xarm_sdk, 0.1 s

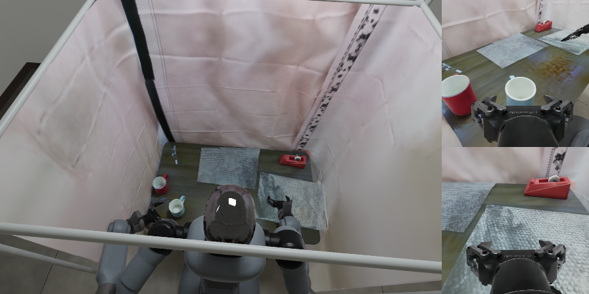R 390 -302 20, 79 4 -61, 5 -100 0, 102. L 216 313 116, 59 -56 -57, -69 -72 0, 102. Camera -187 18 1431, 53 3 -85, 8 -100 2
right.set_servo_cartesian([390.4, -302.4, 19.9, -179.7, -52.2, 2.9])
right.set_gripper_position(850)
left.set_servo_cartesian([216.2, 312.7, 115.7, -179.7, -55.0, -44.0])
left.set_gripper_position(850)

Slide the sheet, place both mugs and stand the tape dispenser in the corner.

right.set_servo_cartesian([390.8, -302.6, 18.5, -180.1, -52.1, 3.4])
left.set_servo_cartesian([216.0, 312.7, 115.5, -179.7, -55.0, -43.9])
